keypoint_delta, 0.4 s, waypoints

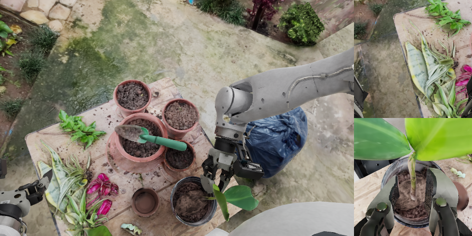R 208 690 133, -17 47 -87, -96 -28 4, 31. L -273 661 148, -18 58 80, 97 -1 22, 121. Camera 890, 14 89 44, 99 -15 0

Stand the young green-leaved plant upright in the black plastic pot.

R507482535503503501494501502
